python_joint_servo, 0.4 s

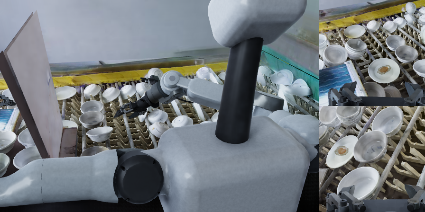R joints 12 69 -41 78 119 -39 34, 656 151 103, 44 62 -65, 46 -78 -43, 89. L joints 85 8 -71 -66 -51 35 66, 535 571 294, 70 -39 -60, -49 -87 -1, 89. Camera -518 304 783, 85 -23 -47, -26 -96 0
right.servo_j([0.216, 1.206, -0.717, 1.357, 2.068, -0.673, 0.589])
right.gripper.move(0.089)
left.servo_j([1.482, 0.132, -1.238, -1.147, -0.895, 0.613, 1.160])
left.gripper.move(0.089)

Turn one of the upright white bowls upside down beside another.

right.servo_j([0.222, 1.227, -0.720, 1.357, 2.085, -0.673, 0.618])
